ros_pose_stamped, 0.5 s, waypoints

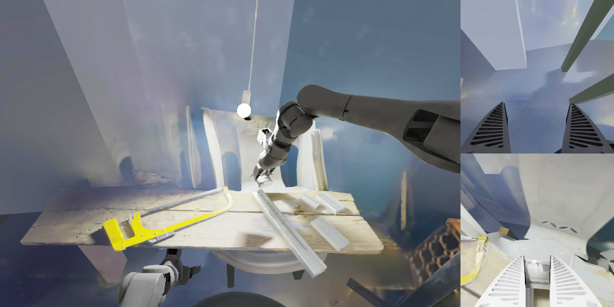R 648 -115 76, 35 14 -93, 40 -92 1, 48. L 431 216 -248, 51 -3 -86, -2 -100 2, 119. Base. Camera 38 23 592, 84 -1 -55, -1 -100 0
right_pose: {position: {x: 0.6478, y: -0.1152, z: 0.0760}, orientation: {x: -0.961, y: -0.199, z: -0.190, w: 0.033}}
right_gripper: {position: 0.0476}
left_pose: {position: {x: 0.4312, y: 0.2157, z: -0.2481}, orientation: {x: 0.965, y: -0.007, z: 0.263, w: 0.013}}
left_gripper: {position: 0.1191}
base: {forward: 0.0000, left: 0.0000, turn_left: 0.000}

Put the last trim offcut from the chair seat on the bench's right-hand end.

right_pose: {position: {x: 0.5543, y: -0.2050, z: 0.0642}, orientation: {x: -0.965, y: -0.183, z: -0.187, w: 0.034}}
right_gripper: {position: 0.0443}
left_pose: {position: {x: 0.4312, y: 0.2156, z: -0.2481}, orientation: {x: 0.965, y: -0.007, z: 0.263, w: 0.012}}
